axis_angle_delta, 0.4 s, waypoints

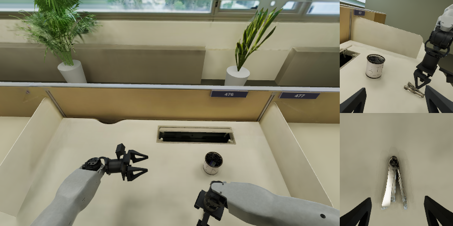R 359 -100 66, 0 0 -100, 49 87 0, 64. L 493 167 228, 8 -100 1, -96 -8 25, 71. Base. Camera 157 62 886, 69 0 -72, 0 -100 0

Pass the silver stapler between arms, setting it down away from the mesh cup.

right position: -0.6 -0.5 -4.3; rotation: 0.16 0.55 0.82 0.9; gripper: 6.4
left position: 0.0 0.0 0.0; rotation: 0.01 -1.00 0.00 0.1; gripper: 7.2
base: 0.0 0.0 0.0
